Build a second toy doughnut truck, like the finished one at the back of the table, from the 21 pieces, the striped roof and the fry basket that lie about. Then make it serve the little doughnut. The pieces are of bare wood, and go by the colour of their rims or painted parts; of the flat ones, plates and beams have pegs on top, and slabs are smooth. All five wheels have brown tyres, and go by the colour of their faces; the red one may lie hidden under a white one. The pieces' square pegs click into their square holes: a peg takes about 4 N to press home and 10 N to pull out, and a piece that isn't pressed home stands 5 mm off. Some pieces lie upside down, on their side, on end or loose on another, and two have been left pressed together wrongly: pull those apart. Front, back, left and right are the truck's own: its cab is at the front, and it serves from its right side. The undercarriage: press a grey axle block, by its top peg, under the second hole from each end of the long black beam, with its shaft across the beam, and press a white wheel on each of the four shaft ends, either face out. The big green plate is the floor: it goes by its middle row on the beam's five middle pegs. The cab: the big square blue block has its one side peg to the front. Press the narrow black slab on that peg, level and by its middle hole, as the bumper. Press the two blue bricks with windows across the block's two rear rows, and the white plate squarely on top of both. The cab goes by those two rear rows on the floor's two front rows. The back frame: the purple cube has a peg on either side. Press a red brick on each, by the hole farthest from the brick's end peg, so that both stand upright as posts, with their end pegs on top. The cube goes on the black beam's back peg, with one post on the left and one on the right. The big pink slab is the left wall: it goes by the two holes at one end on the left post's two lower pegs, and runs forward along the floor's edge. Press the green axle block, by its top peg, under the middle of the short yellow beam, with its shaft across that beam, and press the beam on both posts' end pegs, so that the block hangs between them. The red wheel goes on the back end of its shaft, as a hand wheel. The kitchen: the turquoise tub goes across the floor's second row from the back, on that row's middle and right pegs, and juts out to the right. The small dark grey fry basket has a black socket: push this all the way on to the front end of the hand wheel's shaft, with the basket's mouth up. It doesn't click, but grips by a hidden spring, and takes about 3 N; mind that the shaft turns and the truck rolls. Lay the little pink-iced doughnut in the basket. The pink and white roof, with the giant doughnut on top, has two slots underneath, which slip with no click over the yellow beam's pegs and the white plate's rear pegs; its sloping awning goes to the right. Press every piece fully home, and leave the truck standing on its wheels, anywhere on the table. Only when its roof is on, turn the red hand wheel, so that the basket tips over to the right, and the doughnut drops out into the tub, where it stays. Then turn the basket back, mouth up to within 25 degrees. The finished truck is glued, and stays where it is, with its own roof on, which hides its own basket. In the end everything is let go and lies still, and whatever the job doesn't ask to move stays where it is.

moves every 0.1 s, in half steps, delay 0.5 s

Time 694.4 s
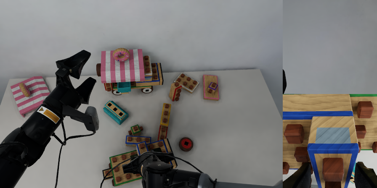C558 R503663297487587548403500475044 L467603336545502589502600497098

R543462528497528516500 L471552520476480497500
R553466529497530516500 L465558518474476499500
R563466529497534520500 L459562516470472498500
R551472521497528516500 L465552512476478499500
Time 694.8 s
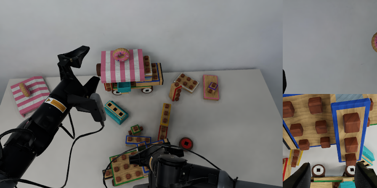C558 R508655301487586550401492488044 L463609341535513593511598482098

R557482517497528516500 L477552515476478495500
R565490518495530516500 L489556517473480487500
R569494516495532516500 L507558524469480474500
R563494513497530516500 L523556527470482468500
